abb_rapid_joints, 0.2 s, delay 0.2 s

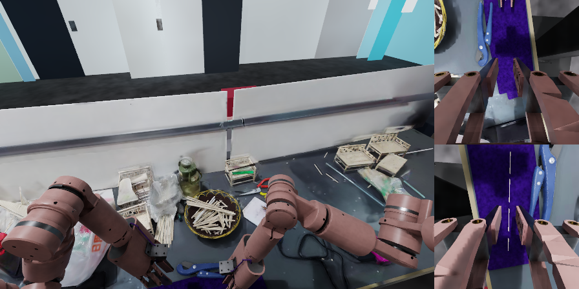R joints -46 93 41 -90 42 95 -19, 285 -23 67, -1 28 -96, 100 6 1, 21. L joints -107 -107 150 -138 -16 132 -4, 277 130 156, 2 -31 -95, -100 -6 0, 21. Torso joints 108. Base. Camera 55 2 716, 81 1 -59, 1 -100 0
T_ROB_R: MoveAbsJ [-46.5,93.1,41.3,-90.0,42.1,94.8,-18.6], vmax, fine, tool0;
T_ROB_R: g_MoveTo 20.9;
T_ROB_L: MoveAbsJ [-107.3,-106.8,150.3,-137.5,-15.9,131.9,-4.1], vmax, fine, tool0;
T_ROB_L: g_MoveTo 21.1;
Set_torso [108.0];
Set_base [0.0,0.0,0.0];

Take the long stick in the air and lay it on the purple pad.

Stop;
